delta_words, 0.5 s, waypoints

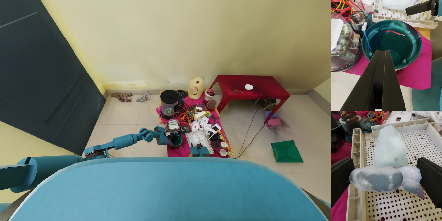R 280 1020 372, -2 53 84, 100 0 2, 72. L 34 918 394, 64 74 19, 27 1 -96, 0. Base. Camera 1095, 0 80 60, 100 0 0

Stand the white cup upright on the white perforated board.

R right 2 up 67 near 19 tipaway 0 L tipaway 0 B500500500
